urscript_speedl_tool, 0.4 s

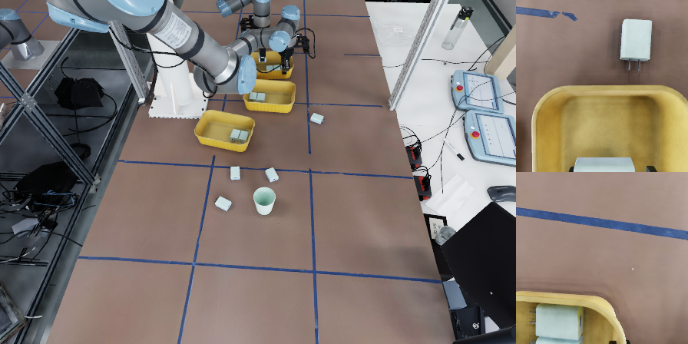R 121 962 1282, -1 99 10, 10 11 -99, 8. L 11 923 1349, 0 100 0, -5 0 100, 62. Camera 1017, -1 82 57, 100 1 0

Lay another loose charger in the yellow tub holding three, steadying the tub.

speedl(in_tool([0.000, 0.000, 0.000, 0.00, 0.00, 0.00]), a=5) # right
rq_move(254) # right
speedl(in_tool([0.003, 0.001, 0.058, 0.00, 0.00, 0.00]), a=5) # left
rq_move(128) # left
